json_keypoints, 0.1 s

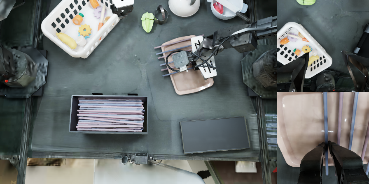R 20 -197 17, -4 13 -99, 96 27 0, 4. L 116 65 280, 1 0 -100, -96 -27 -1, 61. Camera -250 -8 838, 21 3 -98, 1 -100 -3
{"right": {"points": [24.6, -213.2, 135.4, 8.3, -200.3, 16.6, 31.2, -193.8, 16.6]}, "left": {"points": [114.9, 64.3, 400.2, 76.5, 53.7, 279.9, 154.9, 75.5, 280.5]}}

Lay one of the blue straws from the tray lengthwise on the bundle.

{"right": {"points": [24.6, -212.6, 142.9, 10.2, -198.6, 24.2, 29.4, -193.2, 24.1]}, "left": {"points": [114.9, 64.4, 400.0, 76.6, 53.9, 279.7, 155.0, 75.7, 280.3]}}
